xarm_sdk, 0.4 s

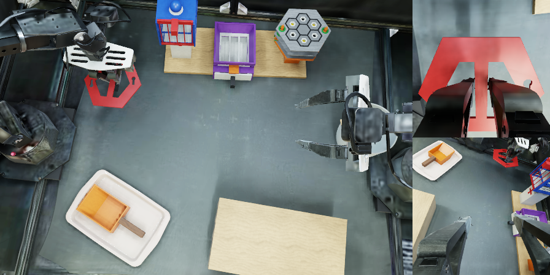R 7 -130 303, 9 83 -55, 94 11 33, 52. L 150 275 102, 7 -10 -99, -4 -99 10, 14. Camera -225 24 916, 29 2 -96, 10 -99 1
right.set_servo_cartesian([7.0, -129.7, 303.2, 149.4, -49.9, 121.4])
right.set_gripper_position(677)
left.set_servo_cartesian([150.0, 275.2, 101.9, 174.3, -4.2, -1.8])
left.set_gripper_position(179)

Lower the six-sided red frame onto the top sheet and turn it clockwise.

right.set_servo_cartesian([7.0, -129.7, 303.1, 149.3, -49.9, 121.5])
right.set_gripper_position(681)
left.set_servo_cartesian([131.9, 221.0, 131.8, 162.0, -13.6, -8.2])
left.set_gripper_position(0)
